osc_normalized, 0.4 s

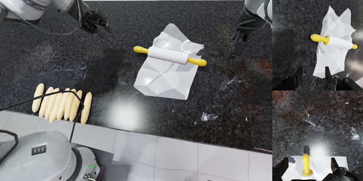R 531 -209 222, -1 1 -100, -98 18 2, 88. L 553 314 223, 6 -57 -82, 8 -82 57, 50. Camera 78 -15 717, 39 22 -89, 24 -96 -13

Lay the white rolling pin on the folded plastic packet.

[-0.001, 0.000, -0.001, 0.000, 0.000, 0.000, -1.00, 0.000, 0.000, 0.000, 0.000, 0.000, 0.000, -0.13]
